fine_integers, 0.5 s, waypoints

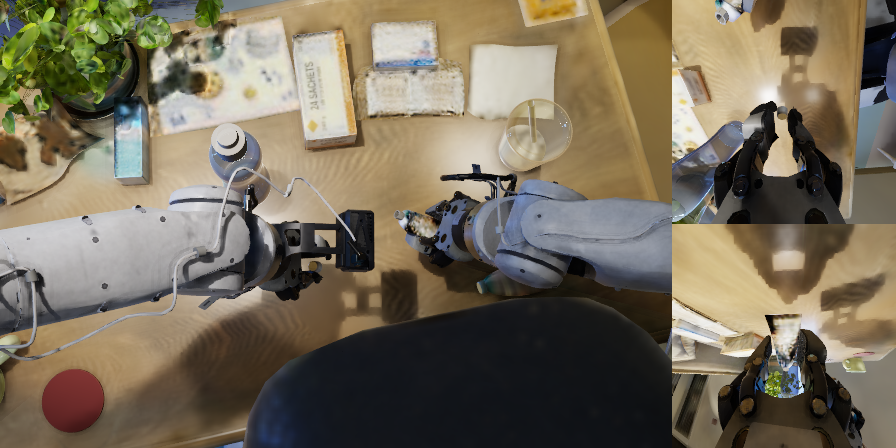R 309 -137 80, 25 32 -92, -83 56 -3, 36. L 288 30 139, -9 -39 -92, -98 21 1, 14. Camera 187 20 1059, 16 -4 -99, -22 -97 0
30898,-13707,8018,-12966,24299,2396,3585,28767,2985,13864,17651,-21714,3599,1395

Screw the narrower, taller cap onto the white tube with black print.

27126,-16729,9624,-12803,21415,3003,2454,27438,-9993,19035,19969,-17039,3675,0
